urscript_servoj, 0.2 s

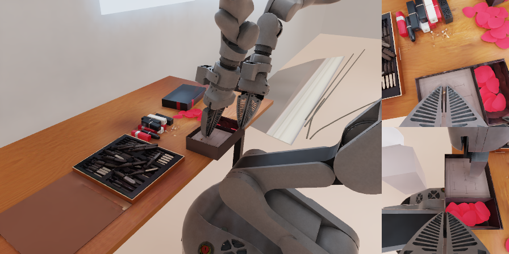R joints -3 -48 -98 -123 60 -55 18, 393 23 49, 2 42 -91, 100 -4 1, 3. L joints -33 31 143 -116 -154 15 44, 472 134 50, 24 4 -97, -24 -97 -10, 6. Camera 91 844 516, 46 -74 -49, -85 -53 0
servoj([-0.0505, -0.8322, -1.7148, -2.1537, 1.0478, -0.9536, 0.3195]) # right
rq_move(249) # right
servoj([-0.5783, 0.5446, 2.4908, -2.0202, -2.6938, 0.2693, 0.7740]) # left
rq_move(242) # left

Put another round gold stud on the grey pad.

rq_move(255) # right
servoj([-0.5756, 0.5454, 2.4922, -2.0157, -2.6926, 0.2669, 0.7725]) # left
rq_move(249) # left
